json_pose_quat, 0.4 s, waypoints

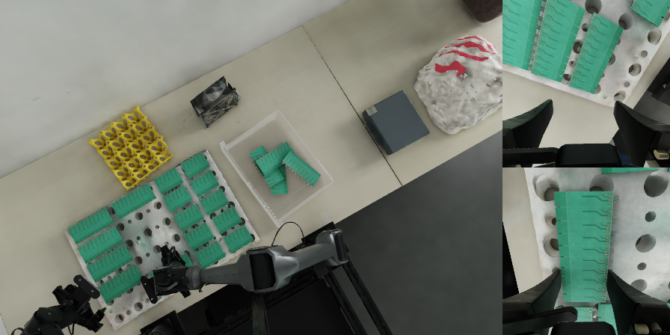R 163 154 59, 3 6 -100, 100 -1 3, 60. L 203 407 128, -1 -1 -100, -92 -38 1, 82. Camera 194 -121 1111, 13 -8 -99, -48 -88 0
{"right": {"position": [0.163, 0.154, 0.059], "rotation": [0.011, -0.710, -0.703, -0.029], "gripper": 0.060}, "left": {"position": [0.203, 0.407, 0.128], "rotation": [0.006, 0.831, -0.556, -0.003], "gripper": 0.082}}

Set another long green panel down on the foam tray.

{"right": {"position": [0.162, 0.156, 0.056], "rotation": [0.013, -0.706, -0.707, -0.035], "gripper": 0.049}, "left": {"rotation": [0.006, 0.831, -0.556, -0.002]}}
